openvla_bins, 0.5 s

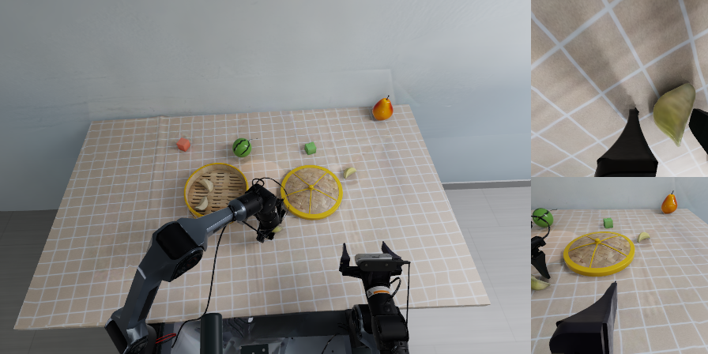R 268 192 812, 2 -59 81, 100 -2 -4, 100. L 27 168 980, 19 51 84, 45 -80 39, 53. Camera 933, -2 -54 -84

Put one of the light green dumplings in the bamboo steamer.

128 128 128 128 128 128 255 128 127 126 128 129 127 0
